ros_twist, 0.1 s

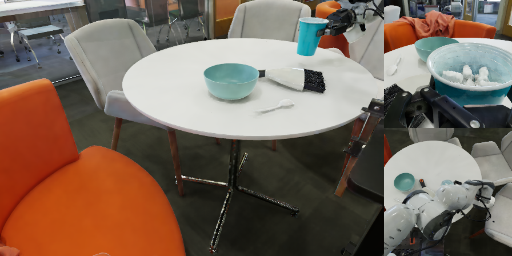R 500 -327 134, 42 90 -11, 91 -42 2, 82. Camera 190 615 354, 58 -60 -56, -74 -67 -5

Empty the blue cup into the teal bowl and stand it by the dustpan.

twist: {linear: {x: -0.003, y: 0.000, z: 0.004}, angular: {x: 0.04, y: 0.03, z: 0.01}}
gripper: {position: 0.083}
